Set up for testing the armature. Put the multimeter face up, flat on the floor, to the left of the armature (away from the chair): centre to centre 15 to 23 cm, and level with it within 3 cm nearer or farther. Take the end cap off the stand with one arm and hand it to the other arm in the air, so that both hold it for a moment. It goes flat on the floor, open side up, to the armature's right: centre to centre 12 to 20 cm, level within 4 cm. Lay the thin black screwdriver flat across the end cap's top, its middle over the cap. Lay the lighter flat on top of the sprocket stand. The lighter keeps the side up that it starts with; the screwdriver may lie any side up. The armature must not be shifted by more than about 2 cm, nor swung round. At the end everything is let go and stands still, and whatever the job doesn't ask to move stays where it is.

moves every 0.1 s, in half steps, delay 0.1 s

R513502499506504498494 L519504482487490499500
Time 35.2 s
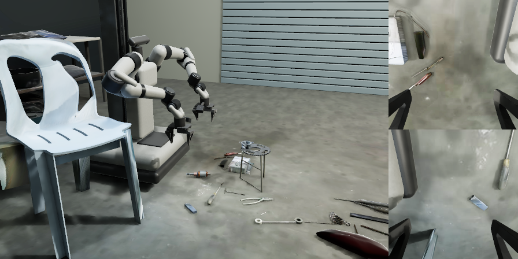C520 R483669644501600501593500464088e413583611 L517667730501600500405501533090e484582799

R523506500512508493494 L536506461473482497500
R539510496519514488487 L559514441460472496500
R542516499525516488491 L566522430452466499500
R545518496525518488486e507508497 L572524426450464498500e522554490
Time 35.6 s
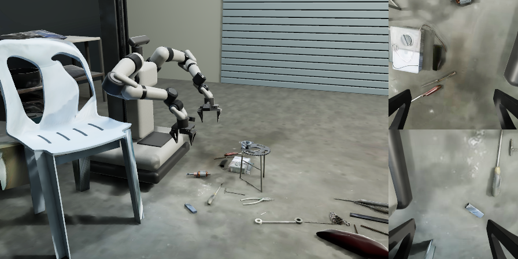C520 R491670645509599512590497457074e413584611 L529668721508597477402511514090e486588799

R544518496526518490491e508508499 L566524419448466498500e520560484
R550512496525518488485 L572518419447464496500
R558506501526516484491 L576516418447464496500
R542512503524514489489 L569522418448464498500
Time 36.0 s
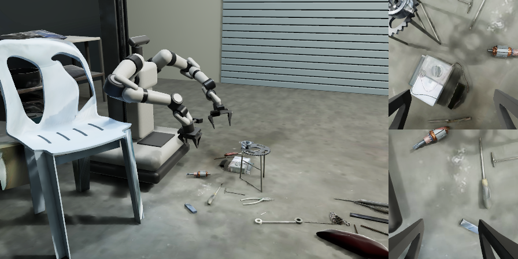C520 R501672642520594529583499445054e415588610 L547671703524580445403515480090e489604795

R530514501519512493495 L571520415446464499500
R519508504511506496500 L571518415445464497500
R506504504 L571518417445464497500
R500502504 L558516427454470498500
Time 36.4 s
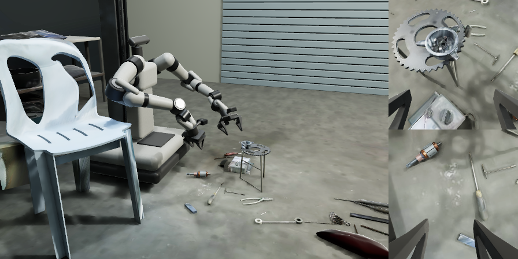C520 R504674642524591533581500442049e415590610 L562674689542556429412507453090e489622787

L545512438461476500500
L524502463478486500500
L509498484491494499500
L500498496
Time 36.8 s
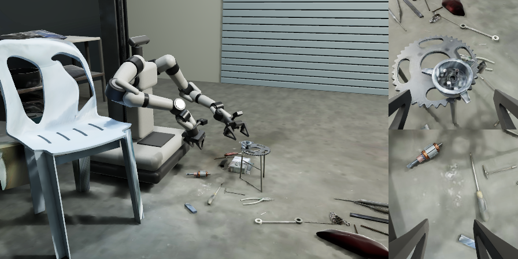C520 R504674643524591534581501442049e415590610 L566676682548547426416500446090e489631781

L503496497
L503496497
L504496499
hold
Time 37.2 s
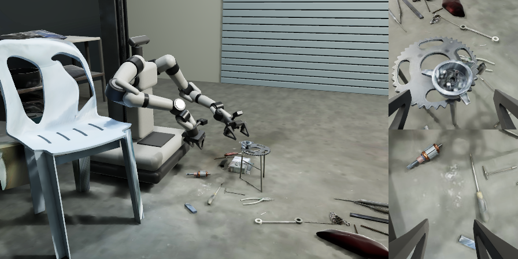C520 R504674643524591534581500442049e415591610 L566675682548546425416500446090e489632781

hold
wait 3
L506512487502486499500
L513524474502472499500
L512530457499472503500
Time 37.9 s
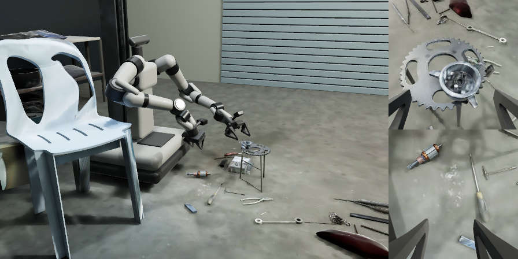C520 R504674643524591534581500442049e415591610 L570676681558545432423503436090e488634777

L511534455497478503500
L509528467499488503500
L505518474e488530462
L503506486498500501460e488522479
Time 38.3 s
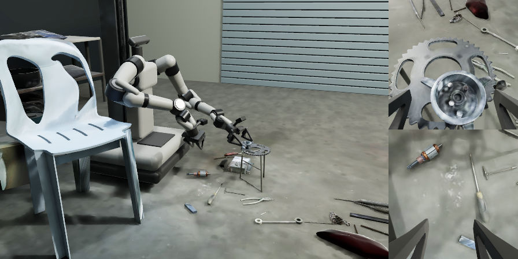C520 R504674643524591534581500442049e415591610 L573681675564545438430502429090e488640768

L495508493499502503460
L490506491499504503470
L493502494501502502490
L494504496501502502490
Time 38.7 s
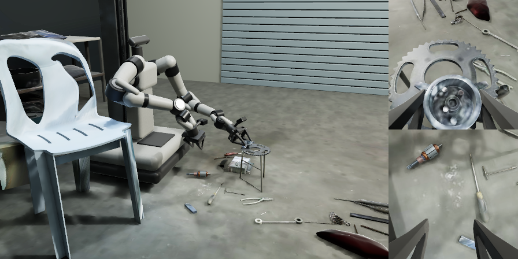C520 R504674643524591534581500442049e415591610 L573682675565545438430501428057e487642766

L494504496501502502490
L494504496
L494504496
L497502497
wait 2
L496486500501502502490
L494470500499504503490
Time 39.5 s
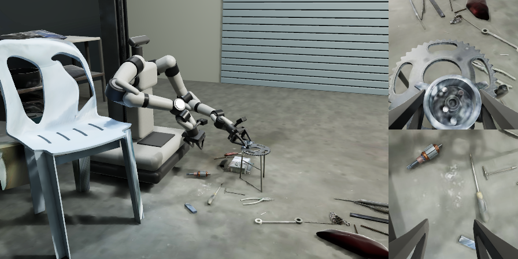C520 R504674643524591534581500442049e415591610 L573682675564546438430501429057e487642767

L455474494498508501490
L423482489499508496490
L397504481499506498490e445544523
L390524482500504500490e432556513
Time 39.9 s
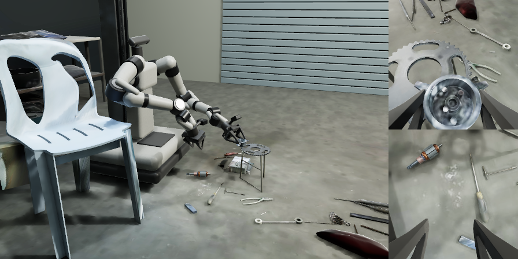C520 R504674643524591534581500442049e417592610 L555681671558547434424501435057e481645771

R516514492490508508496 L395540476498502501490
R533530485480516516495 L403540470
R558546482471522524489 L407540463497500497490e430548479
R571550484466524530492 L410540461e421552472
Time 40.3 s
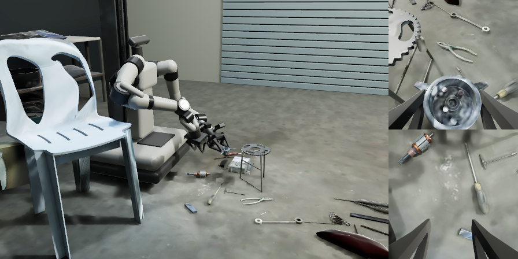C520 R512681637515598516572500430039e429598614 L535691666557548433423502436057e469653770

R565552501470522528491 L404548455496500501490
R557548521478518526500 L403550458496502501490
R535542542485510516500 L430538469e434530472
R521538556491504510500 L447532477e429528471
